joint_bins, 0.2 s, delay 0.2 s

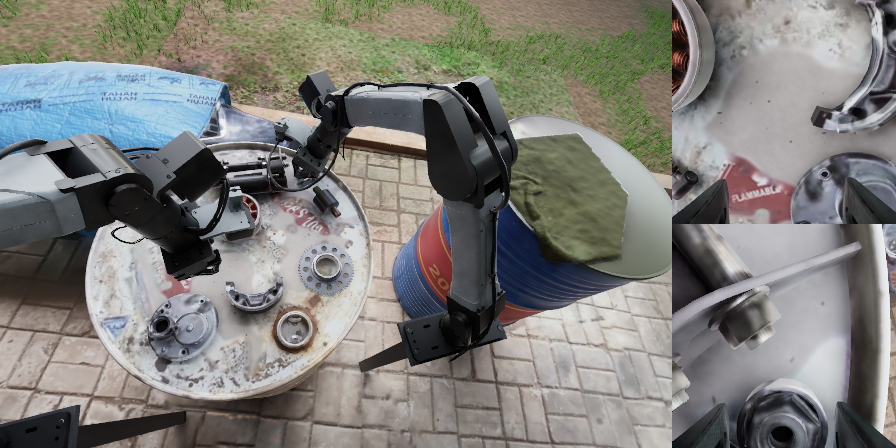R joints 21 126 92 -37 -13 -32, 440 -164 24, 20 33 -92, 83 -56 -2, 49. L joints -56 107 88 -60 4 21, 210 49 109, 3 -18 -98, -98 -22 1, 54. Camera -30 -51 613, 44 -23 -87, -25 -96 12

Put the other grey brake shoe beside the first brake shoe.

126 116 128 117 129 129 127 124 128 127 129 128 128 143
